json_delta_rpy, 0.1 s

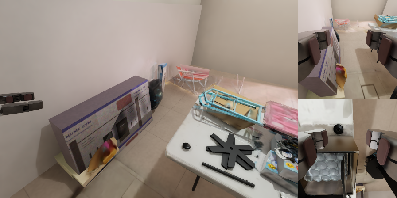R 33 -923 841, 3 5 -100, -76 65 1, 101. L 599 515 987, 73 -61 -30, -65 -76 -1, 101. Base. Camera 55 -1 1364, 83 -1 -55, 0 -100 2

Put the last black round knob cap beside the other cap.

{"right": {"position": {"x": 1.5, "y": -2.3, "z": -3.1}}}
